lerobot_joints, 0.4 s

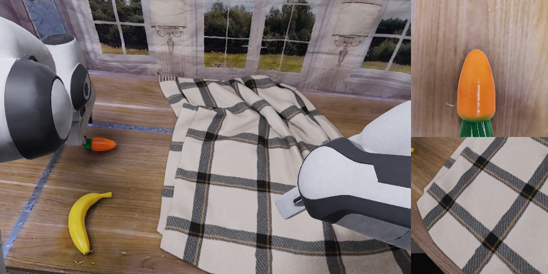R joints 28 -22 -15 -161 23 152 4, 389 -133 252, 17 32 -93, 60 -78 -16, 64. L joints 13 42 0 -96 0 138 143, 661 406 88, -1 0 -100, -100 -10 1, 64. Camera 20 38 794, 68 4 -73, 9 -100 3
{"right_j1.pos": 27.7, "right_j2.pos": -22.5, "right_j3.pos": -14.6, "right_j4.pos": -160.8, "right_j5.pos": 22.8, "right_j6.pos": 151.9, "right_j7.pos": 3.6, "right_grip.pos": 83, "left_j1.pos": 13.1, "left_j2.pos": 41.8, "left_j3.pos": 0.2, "left_j4.pos": -95.9, "left_j5.pos": -0.1, "left_j6.pos": 137.6, "left_j7.pos": 142.8, "left_grip.pos": 82}

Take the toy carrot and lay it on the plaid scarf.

{"right_j1.pos": 27.7, "right_j2.pos": -22.5, "right_j3.pos": -14.6, "right_j4.pos": -160.8, "right_j5.pos": 22.8, "right_j6.pos": 151.9, "right_j7.pos": 3.6, "right_grip.pos": 84, "left_j1.pos": 12.7, "left_j2.pos": 48.9, "left_j3.pos": 0.1, "left_j4.pos": -93.3, "left_j5.pos": 0.3, "left_j6.pos": 142.3, "left_j7.pos": 141.9, "left_grip.pos": 85}
